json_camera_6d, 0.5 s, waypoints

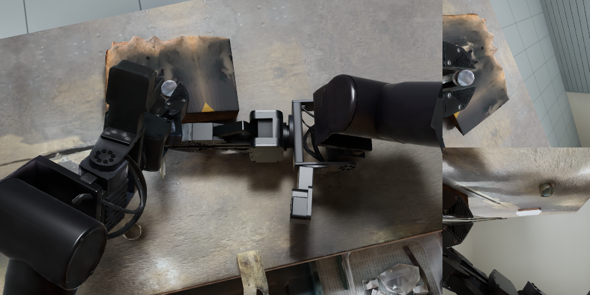R -69 -13 948, -100 1 7, -7 -31 -95, 6. L -76 -82 934, 24 -52 82, 95 29 -9, 23. Camera 971, 0 -28 -96
{"right": {"position": [-0.069, -0.013, 0.948], "rotation": [-0.011, 0.950, -0.312, -0.069, -0.312, -0.948], "gripper": 0.006}, "left": {"position": [-0.076, -0.082, 0.934], "rotation": [0.187, -0.803, -0.566, 0.954, 0.286, -0.091], "gripper": 0.023}}

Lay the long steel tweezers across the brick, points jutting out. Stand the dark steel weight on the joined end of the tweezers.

{"right": {"position": [-0.069, -0.010, 0.952], "rotation": [-0.013, 0.950, -0.313, -0.071, -0.313, -0.947], "gripper": 0.000}, "left": {"position": [-0.079, -0.085, 0.952], "rotation": [0.192, -0.804, -0.563, 0.953, 0.290, -0.088], "gripper": 0.000}}
